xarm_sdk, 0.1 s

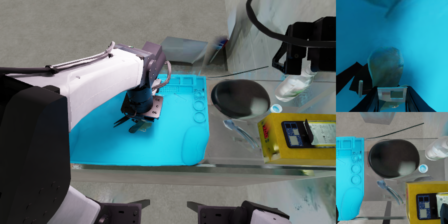R 275 -225 303, 46 1 -89, -1 -100 -2, 98. L 278 80 31, -4 2 -100, -17 -99 -1, 28. Camera 64 5 550, 41 1 -91, 3 -100 0
right.set_servo_cartesian([275.2, -225.0, 302.6, -178.6, -27.5, -1.4])
right.set_gripper_position(850)
left.set_servo_cartesian([278.1, 80.1, 30.7, -179.4, 2.3, -9.6])
left.set_gripper_position(245)

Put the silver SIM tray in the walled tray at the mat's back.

right.set_servo_cartesian([275.1, -225.0, 302.6, -178.6, -27.5, -1.4])
left.set_servo_cartesian([281.2, 79.5, 47.5, -179.5, 0.3, -9.6])
left.set_gripper_position(184)
